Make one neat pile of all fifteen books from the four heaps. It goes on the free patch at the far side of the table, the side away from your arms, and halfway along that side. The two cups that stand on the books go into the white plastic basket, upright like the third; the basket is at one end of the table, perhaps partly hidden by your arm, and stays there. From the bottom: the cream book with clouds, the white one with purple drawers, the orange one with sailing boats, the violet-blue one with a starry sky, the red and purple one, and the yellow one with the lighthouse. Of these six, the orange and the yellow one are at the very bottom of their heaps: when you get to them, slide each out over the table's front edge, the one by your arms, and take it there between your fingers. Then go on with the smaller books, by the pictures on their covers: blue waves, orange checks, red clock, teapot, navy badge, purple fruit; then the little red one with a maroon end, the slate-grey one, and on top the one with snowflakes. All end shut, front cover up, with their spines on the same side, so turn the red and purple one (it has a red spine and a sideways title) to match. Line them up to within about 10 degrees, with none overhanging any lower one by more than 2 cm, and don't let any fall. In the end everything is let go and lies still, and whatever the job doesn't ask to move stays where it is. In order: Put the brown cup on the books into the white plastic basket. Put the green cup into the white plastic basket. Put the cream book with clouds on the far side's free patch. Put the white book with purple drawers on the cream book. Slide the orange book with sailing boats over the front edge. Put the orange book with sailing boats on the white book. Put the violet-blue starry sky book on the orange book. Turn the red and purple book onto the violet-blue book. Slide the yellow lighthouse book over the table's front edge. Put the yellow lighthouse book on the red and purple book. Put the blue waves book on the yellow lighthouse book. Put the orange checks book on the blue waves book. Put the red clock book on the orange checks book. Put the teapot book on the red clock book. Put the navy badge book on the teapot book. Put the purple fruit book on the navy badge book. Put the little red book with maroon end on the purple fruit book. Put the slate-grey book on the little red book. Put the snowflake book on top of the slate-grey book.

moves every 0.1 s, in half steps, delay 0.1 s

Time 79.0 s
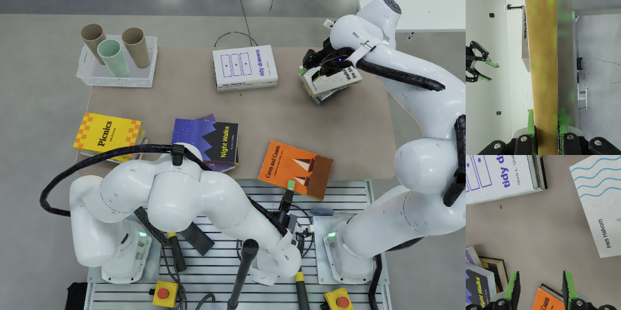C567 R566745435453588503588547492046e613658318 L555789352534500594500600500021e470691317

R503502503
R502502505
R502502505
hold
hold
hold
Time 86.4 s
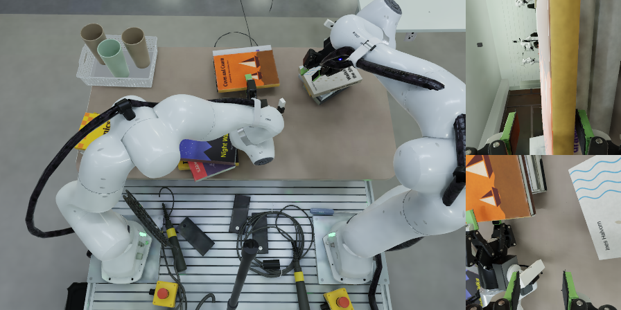C567 R567746435453588504588547492046e613658318 L517773450488508599501600492059e450682345

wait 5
L501500487
L503500475
L507498455
L506496446
L503478465
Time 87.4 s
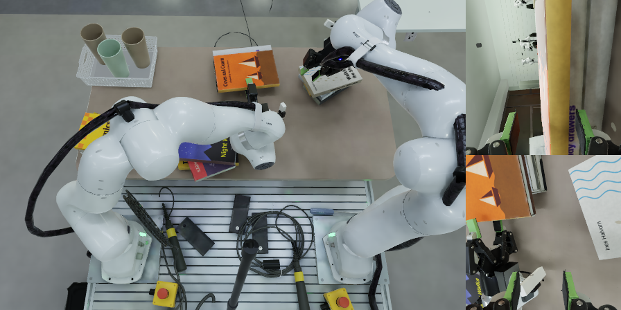C567 R567746435453588504588547492046e613658318 L518773442488509599500600491059e449680343

L499460487
L495464518
L495482530
L496500537
L500502534
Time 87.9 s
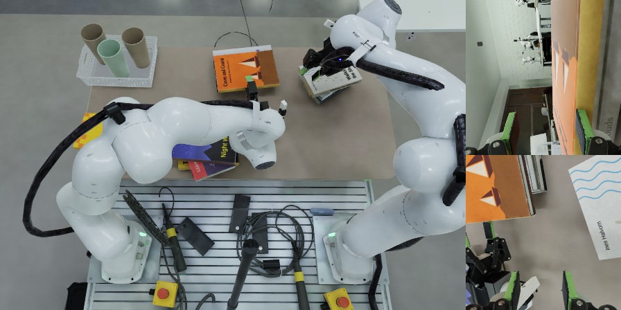C567 R567746435453588504588547492046e613658318 L517766445488509599501600491059e447678341

L502500529
L501500520
L502500518
L500502517
L501502520
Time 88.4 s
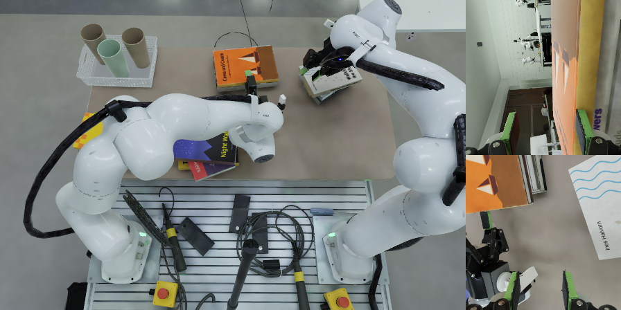C567 R567746435453588504588547492046e613658318 L516766450488509599501600491059e447679343

L501502520
L502502518
L501502515
L501502509
L502500505
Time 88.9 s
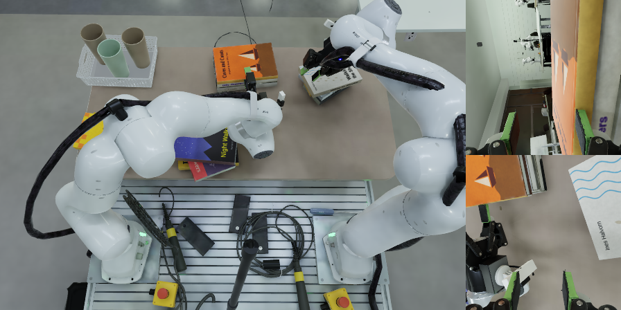C567 R567746435453588504588547492046e613658318 L516766453488509599501600491059e447680344

L503500503
L503500503
L503500503
L503500503
hold
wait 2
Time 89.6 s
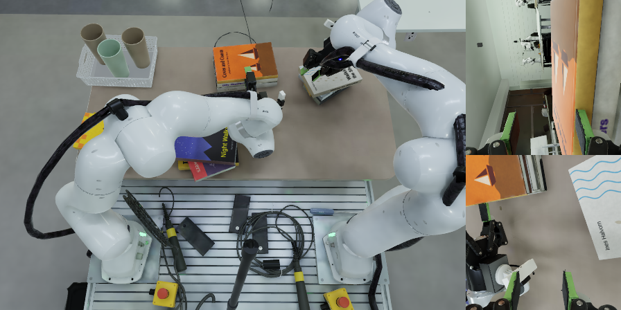C567 R567746435453588504588547492046e613658318 L516766453488508599501600492059e447679344

hold
L501492487
L504484474
L497470454495494496486
L485464445490488492486
L471462448484480485490
L462468453481476482500
L462470455479472483500
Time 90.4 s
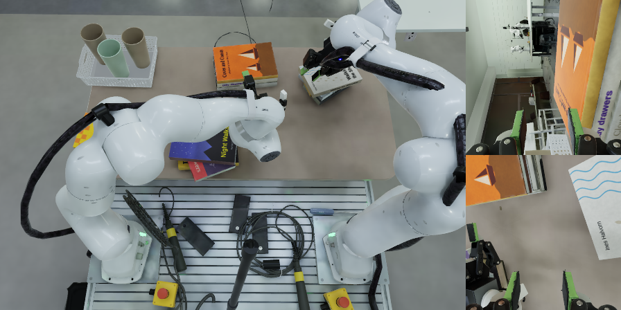C567 R567746435453588504588547492046e613658318 L512758442477519595513598483045e442672337

L462468455477474482500
L461470452478474481500
L460472454478474481500
L459482456476476480500
L459484456476478478500
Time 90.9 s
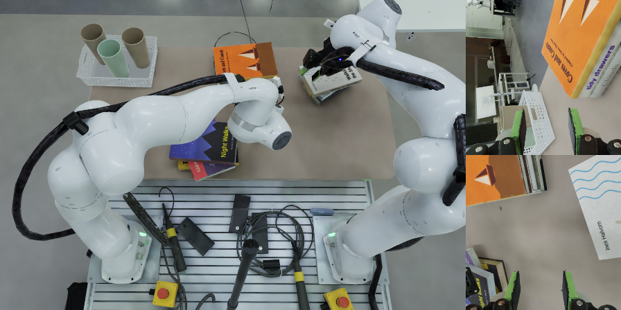C567 R567746435453588504588547492046e613658317 L503750431461543581535589470046e433666330

R489500489 L458488460476480478500
R476500480 L456494459475480477500
R458500464 L460502461473480475500
R452500458501500503500 L458504464475482475500
R449500454 L455508466475486475500
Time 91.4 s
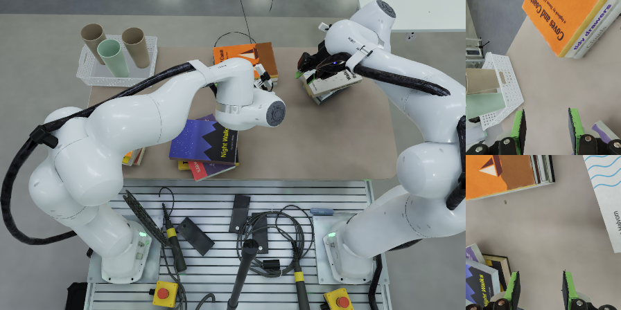C567 R559746429453588503588547493046e614658314 L492749422459567562560571462046e423661322

R450500457 L455514466474486473500
R448500456503502503500 L455514467475486471500
R448502456 L457514468476486473500
R451504455 L458514464477486472500
R448502456 L460512465475486471500
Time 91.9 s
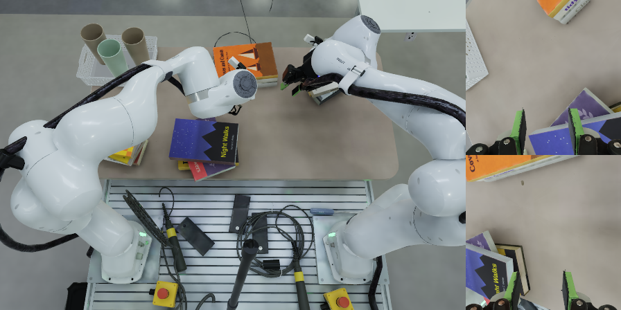C567 R546746418451587504587549493046e617658307 L481752414471587540580545459046e413658313

R446504457501500503500 L458508464477488470500
R448504456 L461508463477488470500
R450506457500502504500 L461508461480488469500
R448504456 L458506464478488468500
R448506456 L461504463481488467500
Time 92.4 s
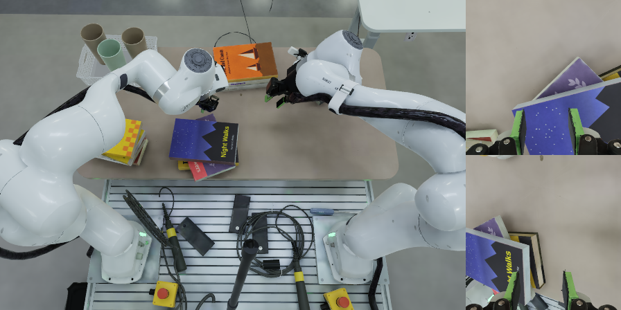C567 R532747407449586504586551492046e618658303 L470753406493598519593513464046e402657303

R448506456501500503500 L461502461481488467500
R448508456 L464500460483488467500
R450508457500502504500 L465500458483488466500
R448508456 L464498460483488466500
R450508457 L466498461483488466500
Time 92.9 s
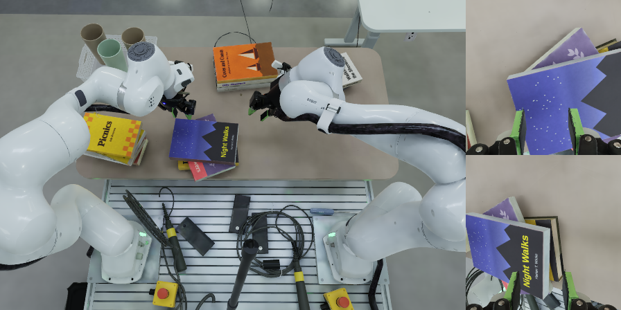C567 R518749395448585504585552492046e618658301 L459753397521598504595480477046e391659294

R472506474 L482498476491492479500
R476504480501502503500 L487498478492494482500
R476506480 L488498476492494482500
R468506472 L478498474491494479500
R479506483 L484498481494496487500
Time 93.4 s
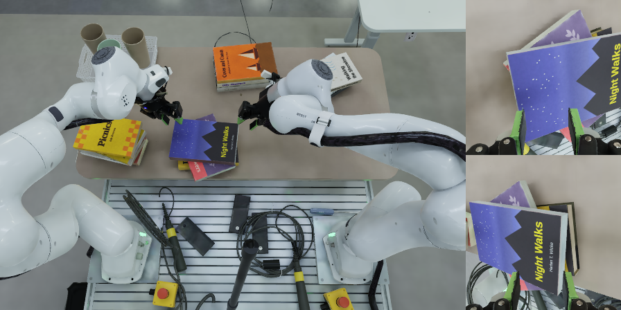C567 R510750388447585505584553492046e617658301 L453752392539592498591461486046e383662287

R487504490 L496498488495496492500
R487502490501500503500 L499500491497498492500
R484502487 L495500490497498492500
R487504490 L494500489497498492500
R490504492 L495498490496498494500
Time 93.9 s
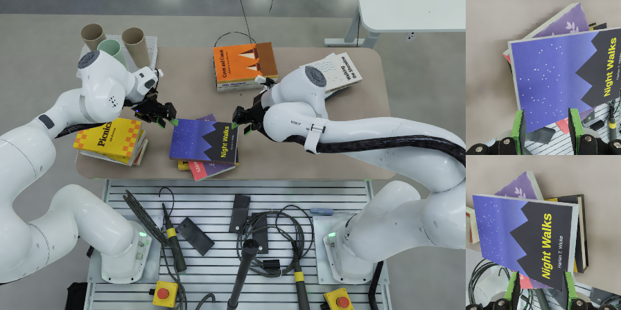C567 R507751385446584505584554492046e616658301 L451752390545589496589455490046e380664284

R488502491 L497500490498498495500
R487502490 L497498490498498493500
R491502495 L498500493
L500500496
L504500495
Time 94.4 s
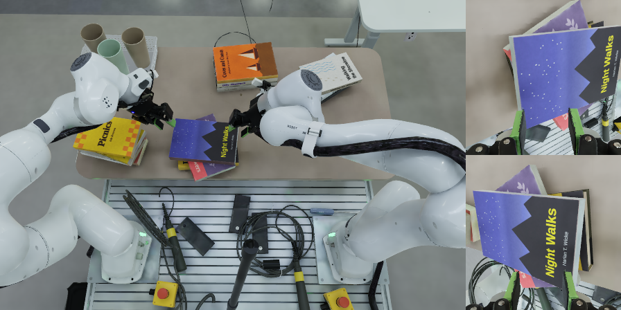C567 R505752384446584505584554492046e616658301 L450752389548588496587452492046e378665283

L505500498
L503500497
L503500497
L503500497
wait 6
R501512498 L501512498
R499524497 L501524498
R499544497 L503546497
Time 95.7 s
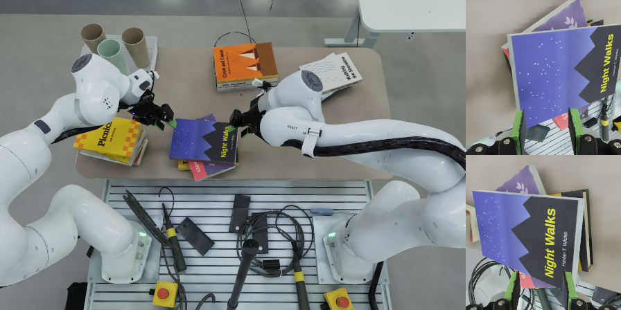C567 R505754383446584505584554492046e615658302 L450754388548588496587452492046e379665284

R496556499 L504558500500502500500
R496564499 L506564502
R494558500499502502500 L505556504
R495534502 L503534503
R495526502 L502528501
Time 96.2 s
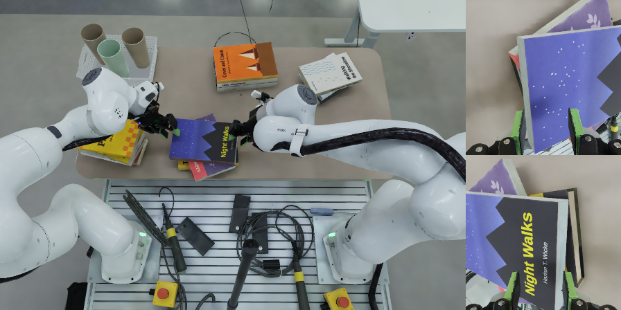C567 R504768383446584505583554491046e610657307 L452767388548588495587452492046e380663289

R496526500 L502528501
R495532502 L502532501
R488518504 L512518502
R480498503 L517502500
R480496503 L518498498
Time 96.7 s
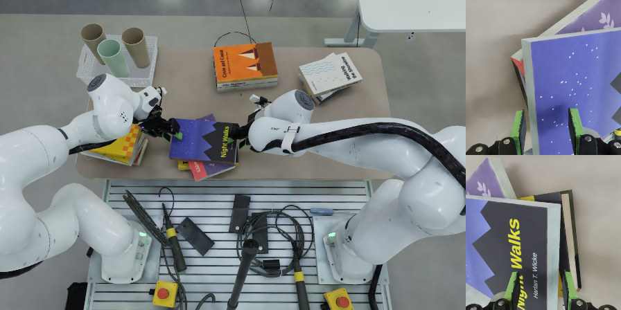C567 R502772383445584506583555491046e606657310 L454772387548588495587452491046e382662292

R484500502 L513498499
R484498502 L511498498
R483492500 L514498497
R479490498 L519496495
R479490498 L517496494
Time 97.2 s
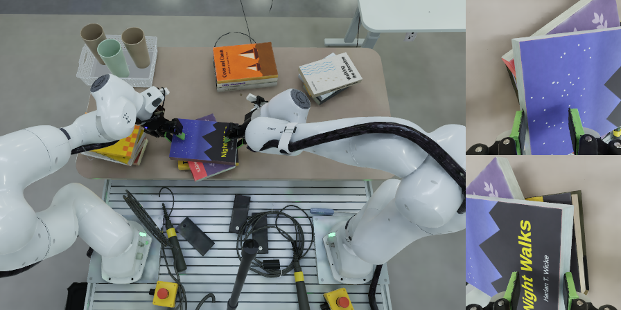C567 R501772383446584505584554491047e604658311 L455772387547588496588452492046e382662292

R478490500 L517496494
R478490500 L517496494
R478490500 L517496494
R478490500 L517496494
R478490500 L517496494
R478490500 L517496494
R478490500 L517496494
R478490500 L517496494
R478490500 L517496494
R478490500 L517496494
R478490500 L517496494
R478490500 L517496494
R477486499 L520490493
R474480501 L522486493
R475460503 L523466496
R475440503 L525448497
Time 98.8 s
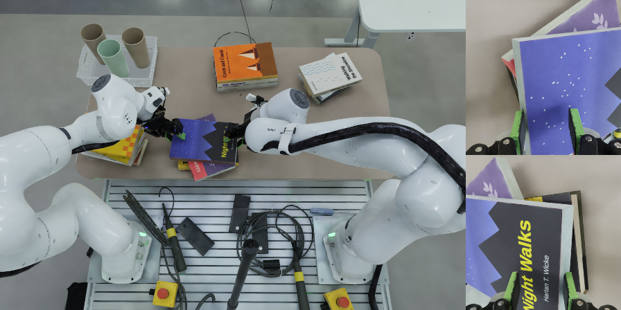C567 R501771384447585505584553491047e605657310 L455770388547588497588453492046e382662292

R477450499 L524456494
R475474497 L523482490
R475492499 L523498492
R474488501 L524494494
R476484501 L524490494
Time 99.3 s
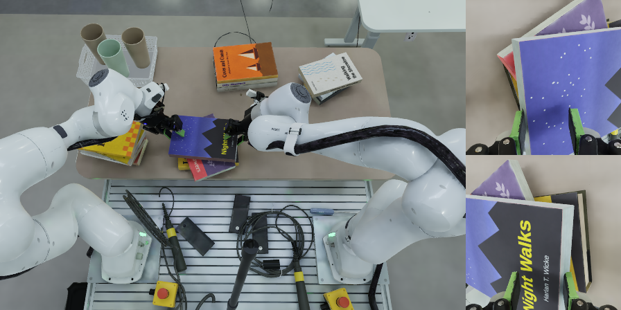C567 R501766384447585505584553491047e607657309 L455766388547588496588453492046e381662290

R474484501 L524492494
R474484501 L524492494
R474484501 L524492494
R474484501 L524492494
R474484501 L524492494
R474484501 L524492494
R474484501 L524492494
R474484501 L524492494
R484478519501500503500 L532484512
R491470539501498503500 L538476530498500495500
R501472558501496503500 L548478547498498495500
R501482563499494504500 L550486549498498495500
R501488563499494502500 L549490551498498495500
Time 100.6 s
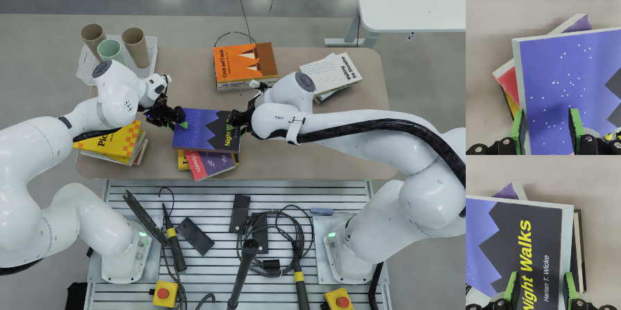C567 R505764394447585504584553493047e606657311 L459764397547588497588453494046e386660297

R499486562 L548488553498498495500
R500484560501496503500 L548486553500498496500
R500486560501494503500 L549488551500498496500
R500488560499494504500 L549490551498496495500
R500488560499494504500 L548490553498498495500
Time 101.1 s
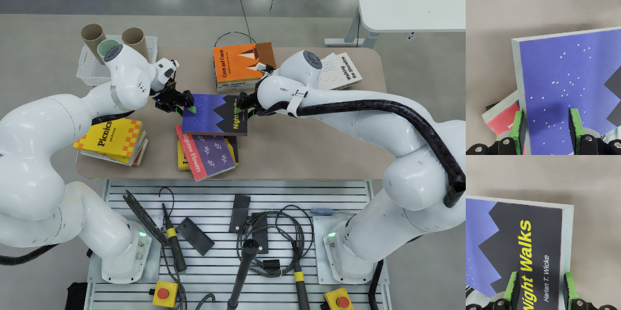C567 R511763409447585503585553497047e603658317 L465763410548588499588452497046e394658309

R500488560499494504500 L550488554500498496500
R500486560 L550488554500498494500
R498486559499496504500 L548488553498498493500
R498488559499494502500 L548490553498498495500
R498488559499494502500 L549488556500498496500
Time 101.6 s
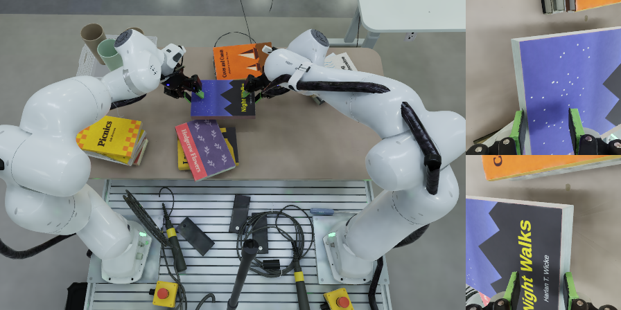C567 R518762427447585501585553500047e597661327 L472762426550587501587450501046e406658322

R500488560499494504500 L550488554500496496500
R499488558499494504500 L548488553498496495500
R499490558499494504500 L547488555
R498490559499496504500 L548488557500498496500
R500490560497496503500 L549488556500496494500
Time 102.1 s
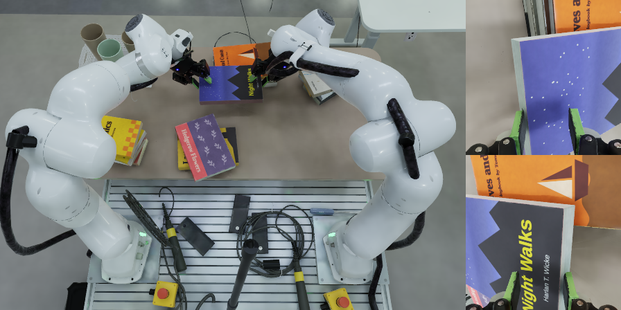C567 R525762443447585499585553504047e592666337 L479762441550586503586450504046e416662332

R498488559497494503500 L548488553500496494500
R498488559499494504500 L547490555500498496500
R498490559499494504500 L547490557500498496500
R500490560498494506500 L549490556498496495500
R498490559496494505500 L547490555498496495500
